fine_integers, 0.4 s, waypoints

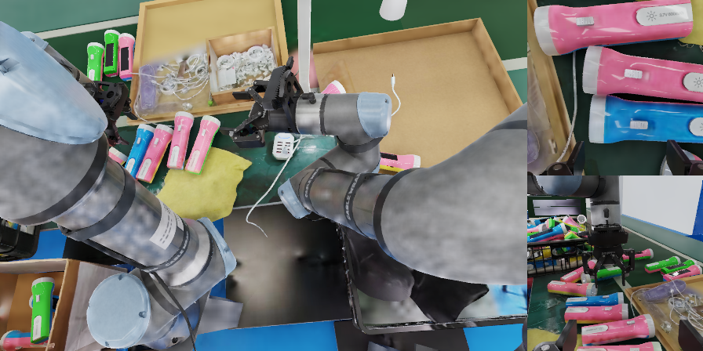R 418 245 211, 1 97 -26, 100 -1 0, 88. L 399 555 72, 6 -13 -99, -100 -7 -5, 73. Camera 77 -1 776, 35 21 -91, 26 -96 -12
41834,24504,21127,-14113,-13920,-10843,8760,39874,55532,7182,22514,-21014,2056,7337

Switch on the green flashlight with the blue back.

41853,24489,21156,-14109,-13919,-10853,8712,34136,66810,7783,26630,-15210,-148,7389
